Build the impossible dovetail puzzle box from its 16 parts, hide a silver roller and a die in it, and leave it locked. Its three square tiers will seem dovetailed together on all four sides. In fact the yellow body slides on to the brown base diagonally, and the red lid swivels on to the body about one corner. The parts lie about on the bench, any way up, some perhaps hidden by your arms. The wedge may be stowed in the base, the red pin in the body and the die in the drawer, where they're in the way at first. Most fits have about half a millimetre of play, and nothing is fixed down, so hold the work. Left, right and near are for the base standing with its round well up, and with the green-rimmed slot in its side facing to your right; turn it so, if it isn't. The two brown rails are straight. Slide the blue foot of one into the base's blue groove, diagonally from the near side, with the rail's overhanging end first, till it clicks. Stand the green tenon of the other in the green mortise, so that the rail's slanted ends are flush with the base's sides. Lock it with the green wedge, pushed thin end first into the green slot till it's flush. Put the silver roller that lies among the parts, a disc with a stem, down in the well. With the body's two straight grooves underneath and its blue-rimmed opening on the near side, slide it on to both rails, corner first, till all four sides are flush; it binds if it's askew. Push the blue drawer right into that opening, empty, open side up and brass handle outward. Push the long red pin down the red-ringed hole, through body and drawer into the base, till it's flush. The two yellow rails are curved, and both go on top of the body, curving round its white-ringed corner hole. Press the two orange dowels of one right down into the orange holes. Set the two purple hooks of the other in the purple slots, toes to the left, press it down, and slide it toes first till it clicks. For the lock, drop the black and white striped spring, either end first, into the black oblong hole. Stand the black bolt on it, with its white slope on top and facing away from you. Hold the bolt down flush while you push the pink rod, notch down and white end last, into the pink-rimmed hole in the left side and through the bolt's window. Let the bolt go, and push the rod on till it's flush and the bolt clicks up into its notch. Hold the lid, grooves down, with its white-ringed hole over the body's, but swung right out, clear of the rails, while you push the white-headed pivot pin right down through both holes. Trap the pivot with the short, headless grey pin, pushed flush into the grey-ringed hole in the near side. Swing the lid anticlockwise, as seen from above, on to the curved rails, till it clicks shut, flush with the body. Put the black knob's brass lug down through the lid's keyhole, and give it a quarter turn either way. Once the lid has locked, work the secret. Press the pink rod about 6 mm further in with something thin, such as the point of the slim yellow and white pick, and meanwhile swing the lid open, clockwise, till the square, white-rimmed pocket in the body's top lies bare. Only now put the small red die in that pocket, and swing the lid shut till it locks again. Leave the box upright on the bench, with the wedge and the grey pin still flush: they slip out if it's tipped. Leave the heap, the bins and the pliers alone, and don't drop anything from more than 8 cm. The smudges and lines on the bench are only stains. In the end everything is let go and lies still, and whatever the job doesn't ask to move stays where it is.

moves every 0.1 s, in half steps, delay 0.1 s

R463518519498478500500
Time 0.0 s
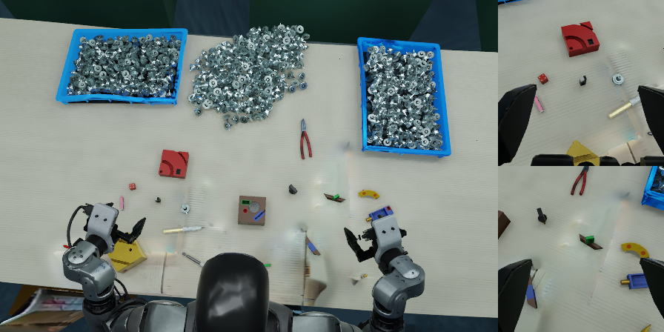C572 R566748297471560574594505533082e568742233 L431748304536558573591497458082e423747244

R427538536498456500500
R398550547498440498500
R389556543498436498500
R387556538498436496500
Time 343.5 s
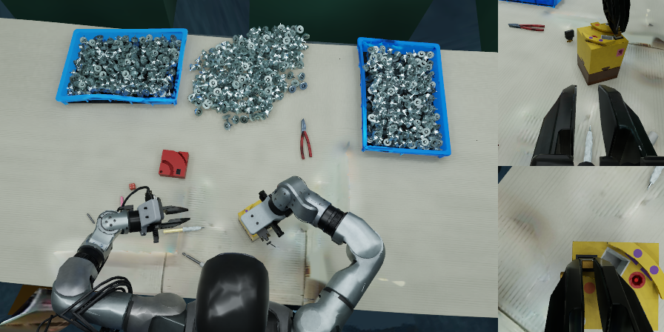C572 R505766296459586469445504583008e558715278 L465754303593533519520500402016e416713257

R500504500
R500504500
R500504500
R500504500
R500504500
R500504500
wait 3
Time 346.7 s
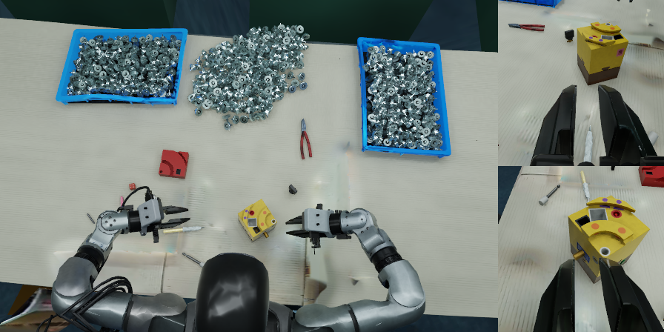C572 R525759295413548506507501600017e575715253 L465754303593533519520500402016e416713257

R553474516508538523500
R541480513507530517500
R527488510505520510500
R520494504501514506500
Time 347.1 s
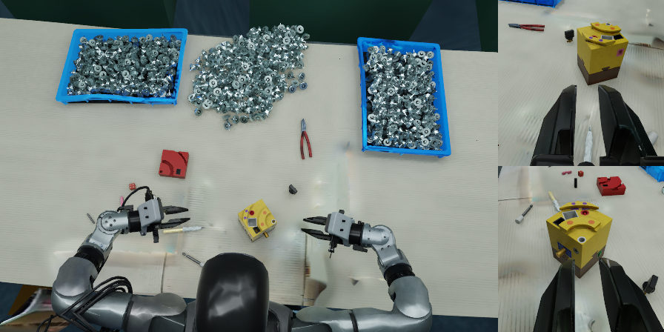C572 R533755297410536526528500596017e576713247 L465754303593533519520500402016e416713257

R512498503500508504500
R510500501
R508502501
R506502499
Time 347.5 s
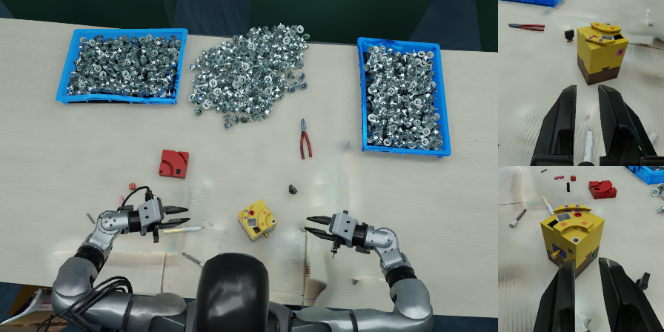C572 R534755298411534530531500595017e577712246 L465754303593533519520500402016e416713257

R506502499
R504502500
R506502499
R506502499
R506502499
R504502500
R506502499
R504502500
R506502499
R504502500
R506502499
R504502500
R506502499
R504502500
R506502499
R504502500
R506502499
R506502499
R506502499
R504502500
R504502500
R504502500
R504502500 L502500502498498500500e500500500
R504502500 L507502509498494498500e500504502
R504502500 L514506519494488497500e500510504
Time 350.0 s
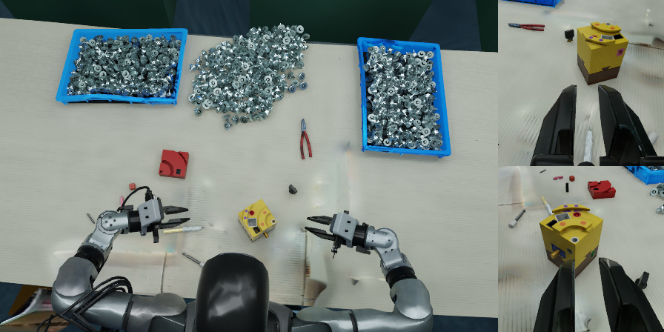C572 R535755298411534530532500595017e577712246 L465754303592533519520500402016e416713257

R504502500 L523510530492482495500e501516506
L527512540490474495500e501522508
L528516548490468495500e501528506
L526518550488462495500e500532504
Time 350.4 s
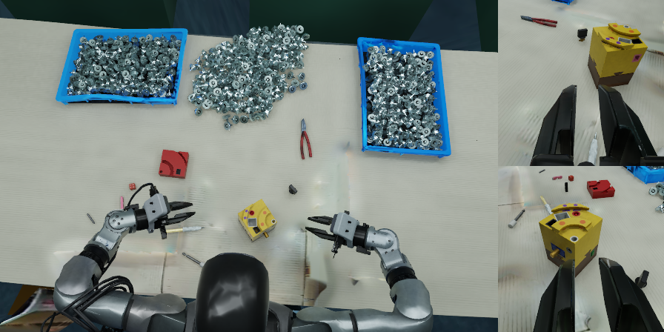C572 R535755298411534531533500594017e577712246 L468757308590533528532494406016e416716258

L524520552486458497500e502538502
L516522551486456499500e502540498
L504526550484452503500e501542494
L490528545485450507500e503542488
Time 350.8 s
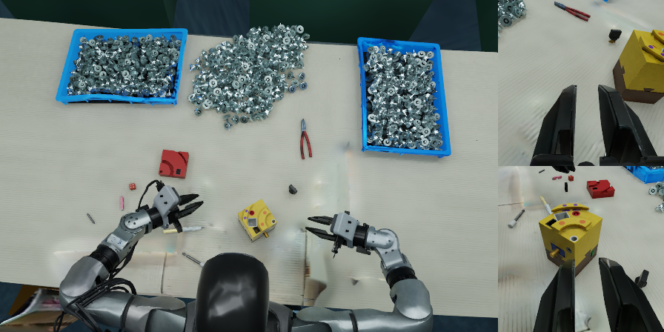C572 R535755298411534531533501594017e577712246 L471764316580536547556484419016e416723258

L475530536483448511500e502542482
L458530528483446515500e502542476
L443528519484446519500e503538470
L430526508486448521500e503534466
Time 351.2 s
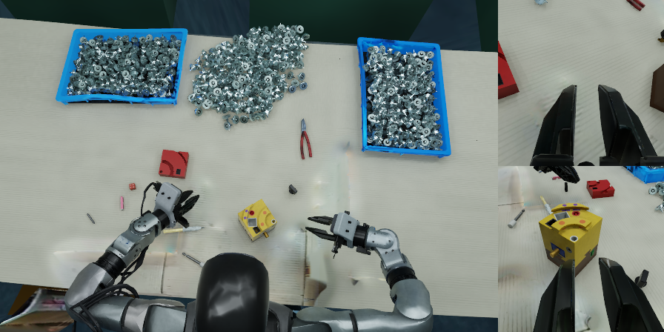C572 R535755298411534531533501594017e577712246 L466772321558549565580480444016e417731254

L422524499486450523500e505530463
L415520491488454525500e505526463
L414514485488458527500e505522465
L418510479490464527500e505516467
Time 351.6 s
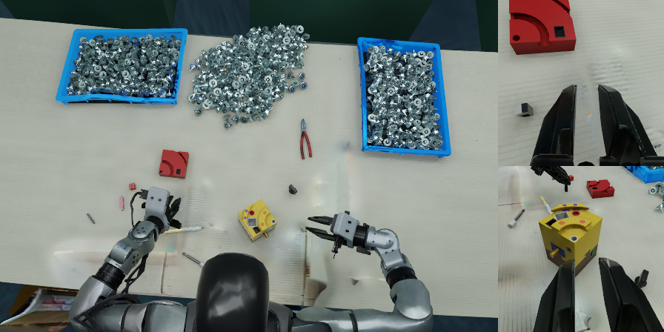C572 R535755298411534531533501594017e577712246 L452778319529563572595487472016e417736248

L430506478492470523500e504512474
L446502480494478519500e504508480
L467498489497486512500e503506488
L486498495499494506500e501504494
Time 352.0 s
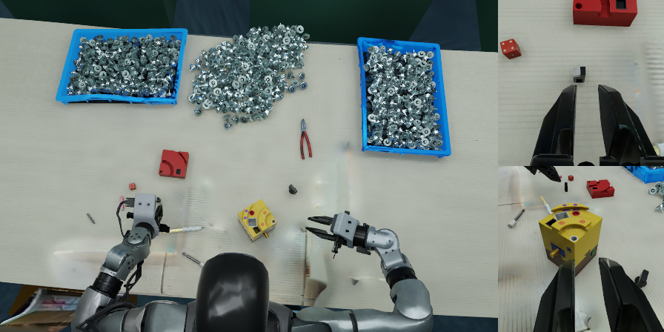C572 R535755298411534531533501594017e577712246 L440780315508570571600499490016e418738243

L498498498
hold
L504496500
L504496500
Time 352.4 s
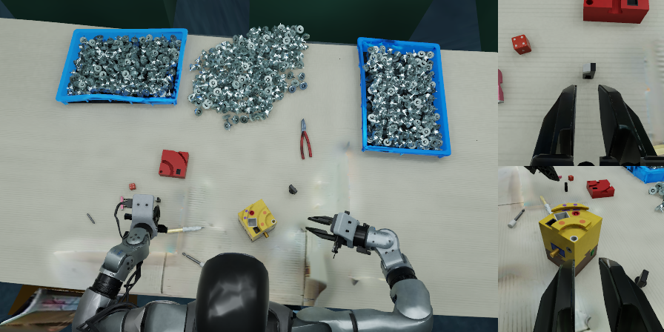C572 R535755298411534531533501594017e577712246 L438780315505570571600501492016e418739243

L504496500
L504498500
L504498500
L504498500
L504498500
L504498500
L504498500
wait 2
